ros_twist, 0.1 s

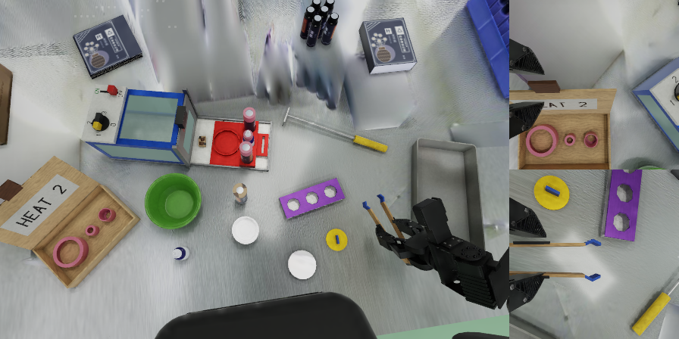R 213 -346 85, 39 16 -91, 39 -92 0, 44. L 337 539 259, 10 -4 -99, -70 -71 -4, 35. Camera 176 -2 830, 27 -1 -96, -5 -100 0

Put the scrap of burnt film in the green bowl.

right_twist: {linear: {x: 0.000, y: 0.000, z: 0.000}, angular: {x: 0.00, y: 0.00, z: 0.00}}
right_gripper: {position: 0.041}
left_twist: {linear: {x: 0.001, y: -0.001, z: -0.015}, angular: {x: 0.01, y: 0.01, z: -0.04}}
left_gripper: {position: 0.034}
